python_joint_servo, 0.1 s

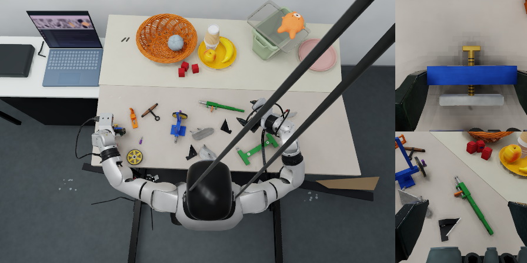R joints -37 -60 -11 -17 45 61 47, 326 -144 192, 57 66 -49, 77 -64 3, 82. L joints -38 69 -7 37 -23 57 -45, 298 397 19, 49 -1 -87, 0 -100 1, 76. Camera -37 39 1046, 31 0 -95, 1 -100 1
right.servo_j([-0.643, -1.049, -0.196, -0.292, 0.778, 1.064, 0.815])
right.gripper.move(0.082)
left.servo_j([-0.667, 1.209, -0.122, 0.649, -0.399, 1.000, -0.787])
left.gripper.move(0.076)

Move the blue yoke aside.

left.servo_j([-0.663, 1.200, -0.127, 0.665, -0.395, 0.984, -0.786])
left.gripper.move(0.035)
